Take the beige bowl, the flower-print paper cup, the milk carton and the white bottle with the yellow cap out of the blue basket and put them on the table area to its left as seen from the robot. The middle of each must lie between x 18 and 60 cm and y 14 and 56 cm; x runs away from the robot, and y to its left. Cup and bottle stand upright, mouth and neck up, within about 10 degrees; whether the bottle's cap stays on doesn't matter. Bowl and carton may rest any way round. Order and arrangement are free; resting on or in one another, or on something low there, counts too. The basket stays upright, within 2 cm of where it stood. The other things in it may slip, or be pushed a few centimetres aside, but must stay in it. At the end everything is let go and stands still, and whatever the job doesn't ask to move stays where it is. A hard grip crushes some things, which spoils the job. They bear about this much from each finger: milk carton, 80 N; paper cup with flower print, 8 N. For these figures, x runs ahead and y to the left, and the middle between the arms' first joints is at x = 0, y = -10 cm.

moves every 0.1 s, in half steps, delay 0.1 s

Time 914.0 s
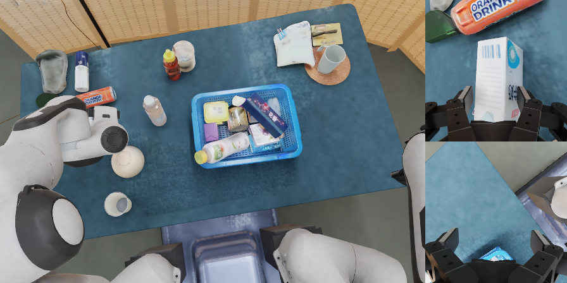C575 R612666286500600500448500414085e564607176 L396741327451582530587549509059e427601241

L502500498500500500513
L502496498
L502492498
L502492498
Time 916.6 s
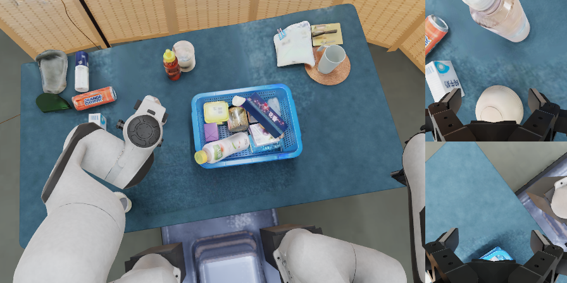C575 R612666286500600500448500414085e564607176 L443717317473593525587534464078e455589211

L575466460487528493500
L577466460487528491500
L573466464487526491500
L576464466487528491500
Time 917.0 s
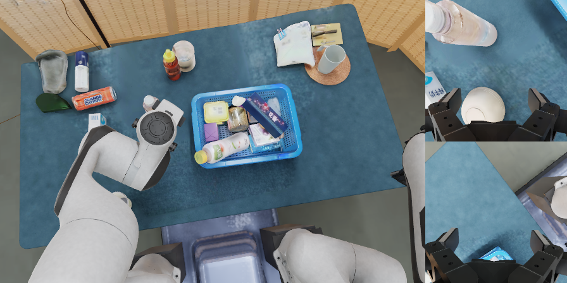C575 R612666286500600500448500414085e564607176 L456714314479596521581529450078e455589206

L580462469486528489500
L575464472488526489500
L579464473486528489500
L583464472486530487500
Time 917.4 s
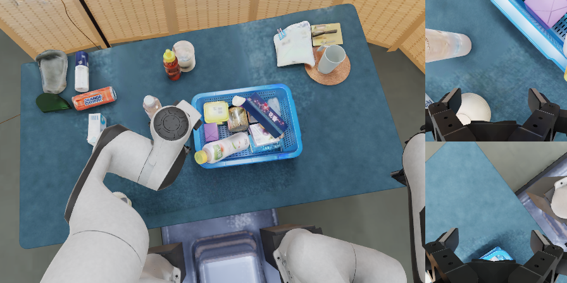C575 R612666286500600500448500414085e564607176 L468711311485598516575522437078e455589203

L577466473486528487500
L581466473486528487500
L581466473486528487500
L578470475486526487500
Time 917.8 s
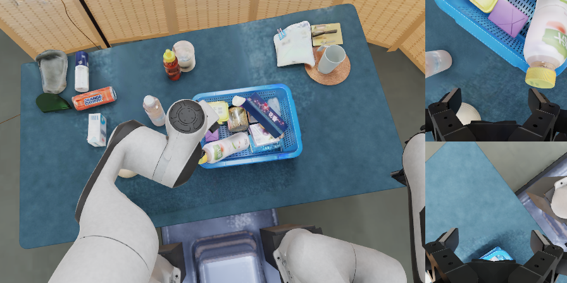C575 R612666286500600500448500414085e564607176 L480707308490599510566514426078e455589202

L557476481488520487500
L550482484490516488500
L544486486490514488500
L543490488490514488500
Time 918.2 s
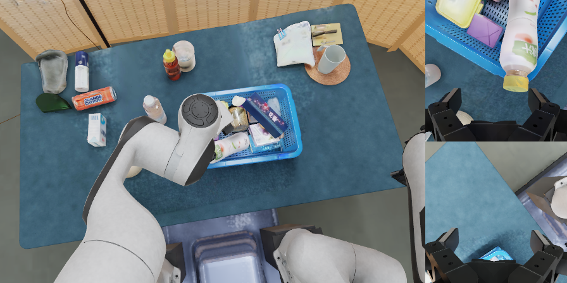C575 R612666286500600500448500414085e564607176 L489704306493600506559509419078e454589202

L541492488490514490500
L539494489492512490500
L536494491492510490500
L535494491492510490500
